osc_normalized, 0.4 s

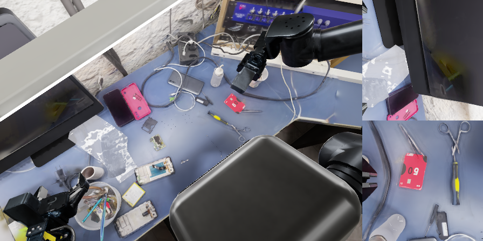R 320 -376 124, -1 0 -100, 93 36 -1, 8. L 360 318 222, 79 -24 -57, -28 -96 2, 107. Camera 162 33 853, 22 -15 -96, -58 -82 0

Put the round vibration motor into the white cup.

[-0.024, -0.285, -0.006, 0.002, 0.006, -0.067, 1.00, 0.000, 0.000, 0.000, 0.000, 0.000, 0.000, -1.00]
